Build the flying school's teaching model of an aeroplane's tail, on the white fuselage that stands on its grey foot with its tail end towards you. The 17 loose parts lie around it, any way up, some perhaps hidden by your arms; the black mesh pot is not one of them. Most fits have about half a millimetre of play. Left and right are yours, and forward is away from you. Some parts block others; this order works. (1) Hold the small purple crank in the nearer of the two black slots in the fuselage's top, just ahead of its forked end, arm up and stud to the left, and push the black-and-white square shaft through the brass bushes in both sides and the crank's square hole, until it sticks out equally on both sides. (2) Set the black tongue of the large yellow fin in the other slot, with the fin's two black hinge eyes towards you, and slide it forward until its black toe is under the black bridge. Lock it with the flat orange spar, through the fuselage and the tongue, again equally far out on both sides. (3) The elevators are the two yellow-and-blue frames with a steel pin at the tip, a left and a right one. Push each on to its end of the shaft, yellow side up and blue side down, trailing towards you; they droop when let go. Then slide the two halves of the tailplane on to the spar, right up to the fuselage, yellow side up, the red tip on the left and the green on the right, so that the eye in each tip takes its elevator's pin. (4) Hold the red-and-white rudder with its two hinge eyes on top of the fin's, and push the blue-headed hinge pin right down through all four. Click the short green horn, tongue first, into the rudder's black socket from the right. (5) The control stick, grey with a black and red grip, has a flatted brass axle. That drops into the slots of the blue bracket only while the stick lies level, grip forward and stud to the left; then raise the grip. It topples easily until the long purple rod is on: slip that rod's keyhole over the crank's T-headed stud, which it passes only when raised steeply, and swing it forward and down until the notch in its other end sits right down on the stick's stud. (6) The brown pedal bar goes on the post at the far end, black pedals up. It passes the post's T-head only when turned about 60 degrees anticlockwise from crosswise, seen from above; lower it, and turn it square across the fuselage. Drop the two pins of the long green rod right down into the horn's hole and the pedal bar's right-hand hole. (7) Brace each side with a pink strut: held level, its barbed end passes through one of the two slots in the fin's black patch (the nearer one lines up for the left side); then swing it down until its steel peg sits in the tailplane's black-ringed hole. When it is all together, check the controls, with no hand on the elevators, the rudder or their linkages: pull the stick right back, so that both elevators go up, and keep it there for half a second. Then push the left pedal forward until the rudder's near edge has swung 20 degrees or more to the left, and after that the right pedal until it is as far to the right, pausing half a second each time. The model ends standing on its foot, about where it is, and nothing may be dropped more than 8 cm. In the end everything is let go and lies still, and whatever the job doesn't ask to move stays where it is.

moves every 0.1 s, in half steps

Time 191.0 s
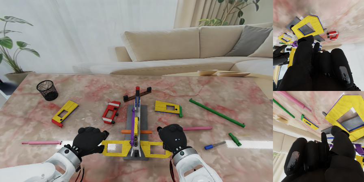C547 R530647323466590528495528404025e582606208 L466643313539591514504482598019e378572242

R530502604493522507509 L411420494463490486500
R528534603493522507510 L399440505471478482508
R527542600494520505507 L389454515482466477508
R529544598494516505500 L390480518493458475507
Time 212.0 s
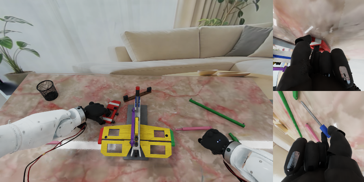C547 R583665320504600501530500405012e609584217 L459671357539592491527498596027e404581276

R498492499 L502494494
L502484494
L501476498
L500472507
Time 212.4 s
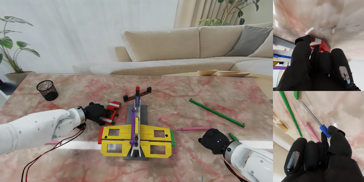C547 R583665320504600501530500405012e610583217 L459670355538592489528500596027e402579275

L500474510
L501476508
L500474507
L500474510
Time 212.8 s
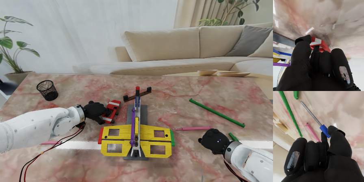C547 R583665320504600501530500405012e610583217 L459667355538592488528500596027e400578275

L499480512e493500493
L500484510e496504495
L501490506
L501492506
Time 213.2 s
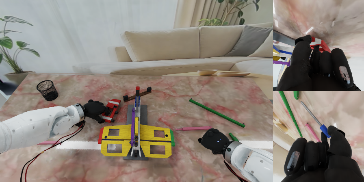C547 R583665320503600501530500405012e610583217 L459665355538592489528500596027e400578274

L500492507
L500492507
L499494504
L500496503
L500496503
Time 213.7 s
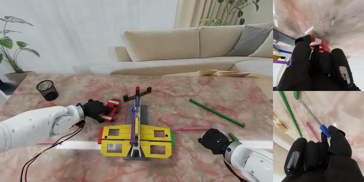C547 R583665320503600501530500405012e610583217 L459665356539592489528499596027e398577273

L500498503
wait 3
R466474489493500520491 L495462479484486488490
R431448476488500538491 L488426458467472477490
R419434472487498542491 L492410445464470475490
R420438468486498541491 L501414440464470475490
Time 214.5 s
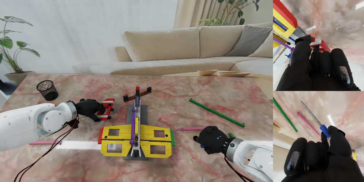C547 R569655316477597492530500405012e611580215 L457652348555581479508519598027e388571266

R421440469486498541491 L510418434462472474490
R420440471486498541491 L512422430462472474490
R422440472486498541491 L516426425462474474490
R420440471486498544491 L518430422461474475490
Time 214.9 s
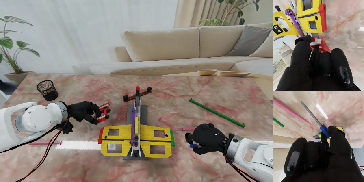C547 R552642310447583482531499405012e611579213 L459637334574561473493546588027e379564255

R419440470486498544491 L520434419460474477490
R419442470486498541491 L527438414460476474490
R419440470486498541491 L532444413458478476490e478482448
R417440468484498543491 L534450414457476477490
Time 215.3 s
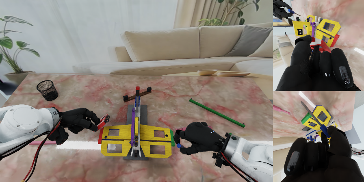C547 R535629304424560474532499405012e609581210 L464624318589538474488573568027e374559245

R417442466483498545491 L543456418457474477490
R415442467486498544491 L548466419459476478490
R414442469486498544491 L559476424458476480490
R414440469485498546491 L562484429457474482490
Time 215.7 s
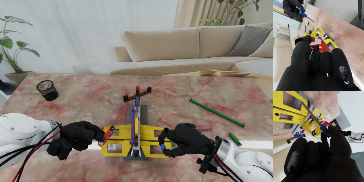C547 R518616298410529468533499406012e605587208 L474618303598517486490592539027e373558241

R414440469484498543491 L576492434458472480490
R414440469484498543491 L584500437458472480490
R449464479492498526491 L591512444459474481490
R483490493497500508491 L595524452460474484490
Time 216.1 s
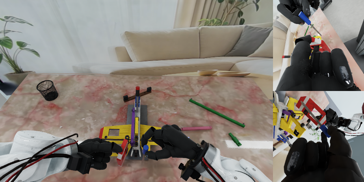C547 R505607293406506466534499406012e599593207 L490619294600502506497600508027e376565247

L564532482475486490490
L533536509489496495490e526546518
L506526519e512526504
L504510505
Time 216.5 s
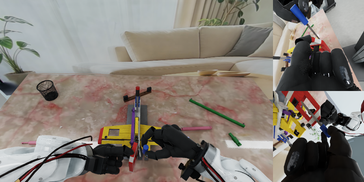C547 R505607293406505466534499406012e599593207 L496623294599500511500600500027e381573251

hold
hold
L501502496
L501502496
hold
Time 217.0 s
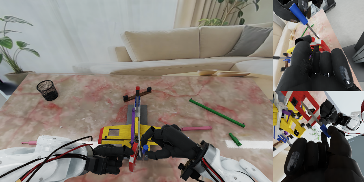C547 R505607293406505466534499406012e599593207 L496624294599499511501600500027e381573251

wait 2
L501504506
L499506512
L497508518
L497506518
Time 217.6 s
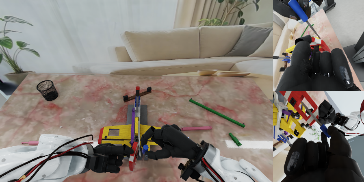C547 R505607293406505466534499406012e599593207 L496625296599499511501600499027e381574252

L500504514
L500504514
L498504516
L500504514
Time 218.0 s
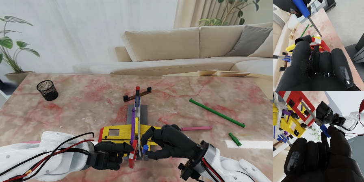C547 R505607293406505466534499406012e599593207 L496626298599499511501600499027e382574253

L499504512
L500502507
L499500504
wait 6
R496478519499498492491 L499500502
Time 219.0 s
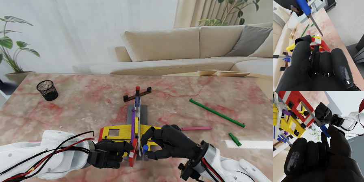C547 R505607294406506466534497406012e600593208 L496627299599499511501600500027e382575253

R491454537496494485491 L498500503
R494454530502494490491 L498500503502500501490
R494456533505496493491
R492460536501498496491
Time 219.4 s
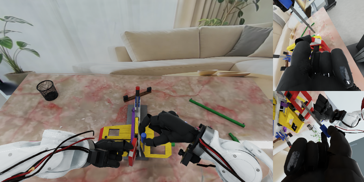C547 R504599300408512463536493407012e601594216 L496627300599500511500600500027e382575253

R491456533503498495491
R488470528503500502491
R486478527504502508491
R490488525503502507491
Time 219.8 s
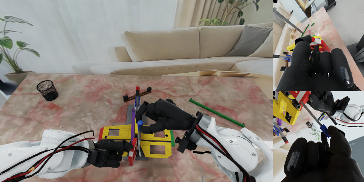C547 R501594306407511464536496407012e599597222 L496627300599500511500600500027e382575253

R492492521502502504491
R495494518502502504491
R495502514
R496508509
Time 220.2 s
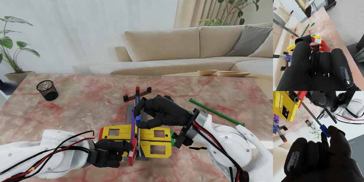C547 R500593308407509465535497406012e596599224 L496627299599500511500600501027e382575253

R494512508
R494512508
R496508509
R498504506
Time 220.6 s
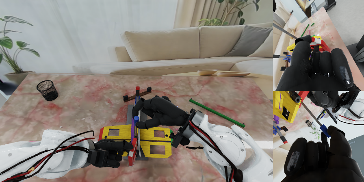C547 R499595310407509465535497406012e595600225 L496627299599500511500600501027e382574253

hold
hold
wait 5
R502502501 L501500498
R502506501
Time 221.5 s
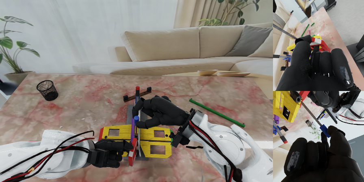C547 R499595310407509465535498406012e595600225 L496627299599500511500600501027e382574253

R502506504
R500506503
R502504501
hold
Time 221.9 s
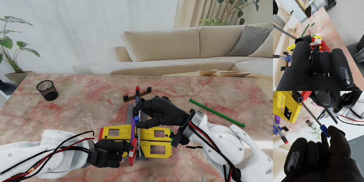C547 R499596310407509465535498406012e595601225 L496627299599500511500600501027e382575253

hold
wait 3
R500504500 L502500497
R500508500 L502498497
R498510499
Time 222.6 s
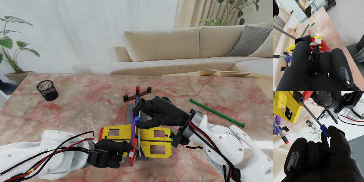C547 R499597310407509465535498406012e595601225 L496627299599500511500600501027e382575253

R497510498
R498510499
R498508499
R500508500
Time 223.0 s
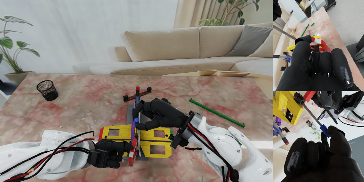C547 R499598310407509464535498407012e594601224 L496627299599500511500600501027e382575253

R500510500
R500508500
hold
hold
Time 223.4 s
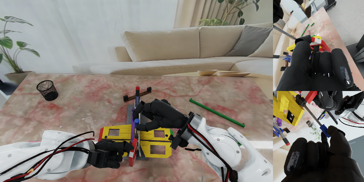C547 R499599310407509465535498406012e594601224 L496626299599500511500600501027e382575253

hold
R500504500
R500508500
R500510500
R500510500
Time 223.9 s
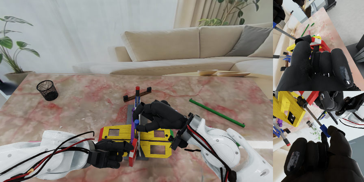C547 R499601310407509465535498406012e594601224 L496626299599500511500600501027e382575253

R498508499
R498508499
R500506500
hold
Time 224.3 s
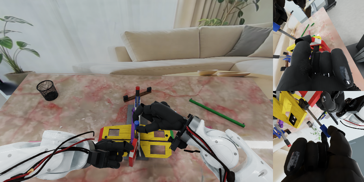C547 R499602310407509465535498406012e594601224 L496626299599500511500600501027e382575253

hold
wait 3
R498508499
R497516500
R499520502
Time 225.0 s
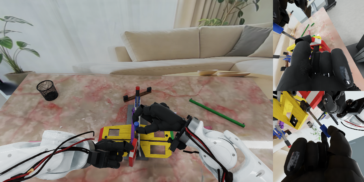C547 R499604310407509465535498406012e593602223 L496626299599500511500600501027e382575253

R499520502498500499491
R502520501
R500520500
R500520500
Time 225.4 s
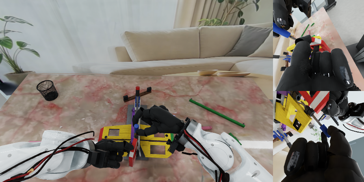C547 R499608310407509465535497407012e593602223 L496626299599500511500600501027e382575253

R500518500
R500510500
R500510500
R500512500
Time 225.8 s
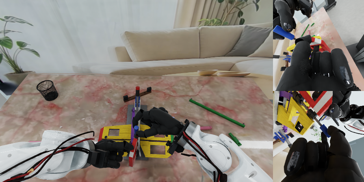C547 R499610310407509465535497407012e592603223 L496626299599500511500600501027e382575253

R500514500
R500512500
R500508500
R500504500
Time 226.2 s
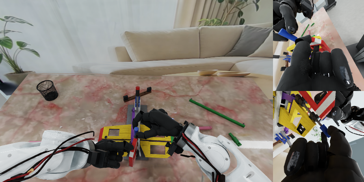C547 R499612310407509465535497406012e591603223 L496626299599500511500600501027e382575253

hold
hold
R502506501
R502512501
R500514500
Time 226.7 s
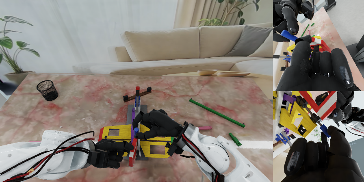C547 R499614310407509464535497407012e591603223 L496626299599500511500600501027e382575253

R500514500
R500508500
hold
hold
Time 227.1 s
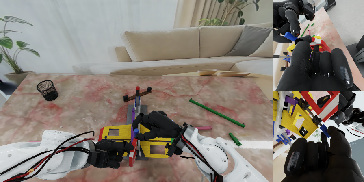C547 R499615310407509465535497406012e591603223 L496626299599500511500600501027e382575253

hold
R500506500
R500510500
R500514500
R500514500
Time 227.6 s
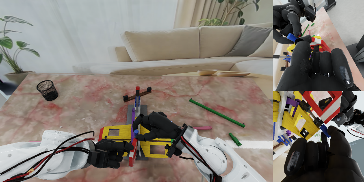C547 R499617310407509465535497406012e590604223 L496626299599500511500600501027e382575253

R500508500
R500504500
R500504500
R500504500
R502504501
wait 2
R502504501498500499514
hold
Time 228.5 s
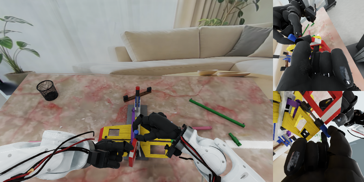C547 R499618311407509465535497407015e590604223 L496627299599500511500600500027e382575253

R502504501500500500505
hold
R498498499500500500508
R498498499500500500509
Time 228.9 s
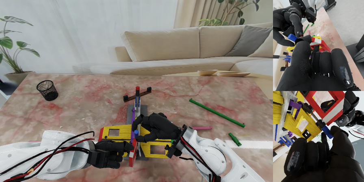C547 R499618311407509465535496406023e591604223 L496626299599500511500600500027e382575253

R523496509502500501505 L503500500500490500490
R549494517 L506502499501482498490
R575510521506508492500 L509502494500480497490
R587522515513512485500 L508504496498478499490
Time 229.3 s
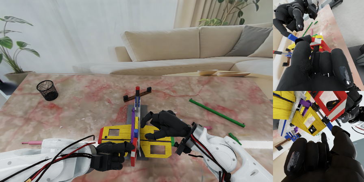C547 R509618313406513467533499406025e594601221 L497626299597499523501600501027e383577252

R594540502515518482500 L510504497500478500490
R600548497518524478500 L510504497500480500490
R599552491514530476500 L505502496500488500490
R599548491512532476500
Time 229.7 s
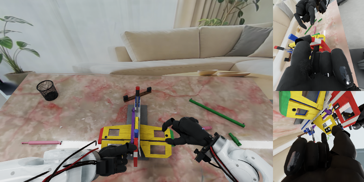C547 R529628314406531487516508402025e599595211 L499626299594498534501600502027e385580252

R599546489507534476506
R600546490507538473506
R597546490505540472505
R596546489501540474500
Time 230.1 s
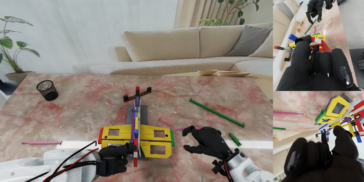C547 R549637312414550514491512401031e598590199 L498626299594498534501600502027e385580252

R596544489500542473500
R597542490501542471500
R595542491501542471506
R596544492500542473506
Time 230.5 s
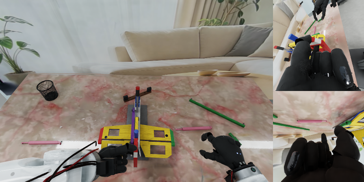C547 R569646311435566538465518408035e593589191 L498626299594498534501600502027e385580252

R597546490498542474500
R597546490497542473500
R596546492496540475500
R595546494497540476500
